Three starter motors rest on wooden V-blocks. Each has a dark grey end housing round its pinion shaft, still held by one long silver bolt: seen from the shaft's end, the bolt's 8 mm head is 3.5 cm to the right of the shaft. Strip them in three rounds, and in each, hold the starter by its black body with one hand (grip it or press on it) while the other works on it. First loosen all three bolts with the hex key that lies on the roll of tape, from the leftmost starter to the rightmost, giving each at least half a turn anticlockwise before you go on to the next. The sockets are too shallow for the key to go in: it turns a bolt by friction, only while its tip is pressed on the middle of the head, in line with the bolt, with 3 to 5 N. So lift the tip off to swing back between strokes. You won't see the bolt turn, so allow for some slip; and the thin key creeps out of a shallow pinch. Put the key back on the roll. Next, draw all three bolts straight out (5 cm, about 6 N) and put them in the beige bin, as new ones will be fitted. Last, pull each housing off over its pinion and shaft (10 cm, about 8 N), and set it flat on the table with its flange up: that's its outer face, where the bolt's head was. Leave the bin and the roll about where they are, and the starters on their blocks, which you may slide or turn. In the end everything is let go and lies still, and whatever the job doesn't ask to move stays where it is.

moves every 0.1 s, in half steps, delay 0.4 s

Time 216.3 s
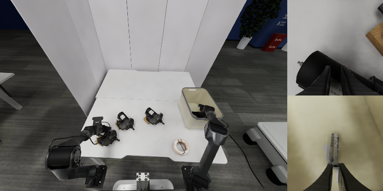C546 R630717386511596527591501458007 L419708355496587550600500508013

R497412516522514494540 L602418616506532499500
R496382526535522491535 L617428623506534498500
R491368533551528490519 L628438618506534498500
R483366540561530489507 L634444611508534497500
R467368539570526492500 L643446600508534499500
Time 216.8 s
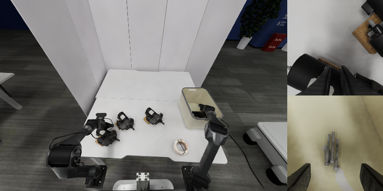C546 R630713386513595530590501456081 L430701361503592540600499496013

R457368534574520494500 L648446594508534499500
R432372526574500494500 L655448581510532497500
R409376520571484490500 L659448573510532497500
R388396509557462481500 L664450558512530497500
R374414503544448476500 L667450548512530495500
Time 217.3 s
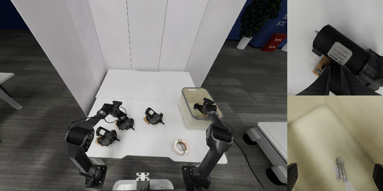C546 R628689393529575559580515442099 L457696381512592536596498472013

R375440493529440465500 L669450534514530495500
R380458484519440460500 L669448526515530493500
R390472477510440457500 L656448515515526493500
R397482475506442453500 L639448508517522493500
R401494472506442451500 L597472508515514493500
